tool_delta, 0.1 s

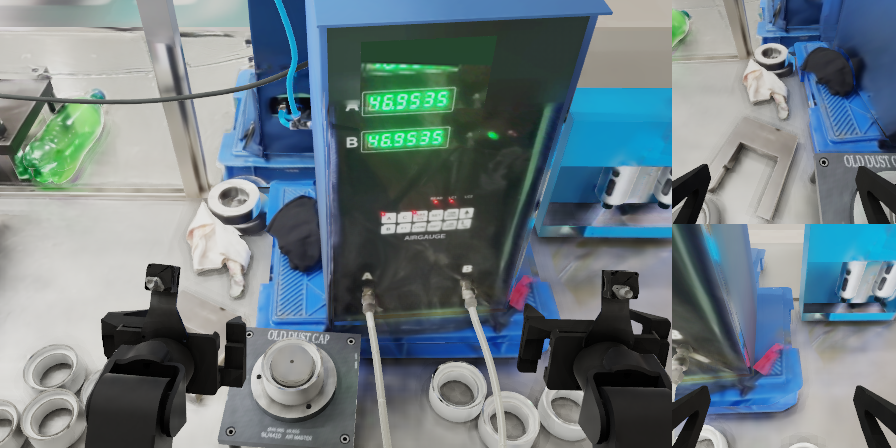R 257 590 419, 2 37 93, 100 1 -3, 99. L -168 596 416, 7 48 87, 100 1 -9, 99. Camera 762, -1 72 69, 100 1 0

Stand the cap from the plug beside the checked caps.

L497569481484486510500
